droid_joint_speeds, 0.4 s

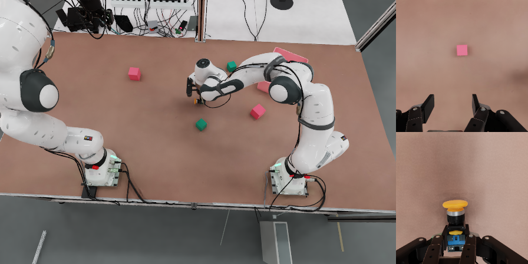R joints 31 44 21 -98 -21 136 -29, 429 -25 30, 0 -2 -100, 100 2 0, 29. L joints -4 -9 -6 -100 2 93 -4, 510 456 497, 6 3 -100, -10 -99 -3, 62. Camera -292 -6 1199, 39 0 -92, 4 -100 2

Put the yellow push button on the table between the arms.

[0.00, 0.00, 0.01, 0.02, 0.01, -0.02, -0.01, 0.30, -0.27, -0.25, -0.07, -0.88, -0.18, 1.01, 0.48, 0.30]
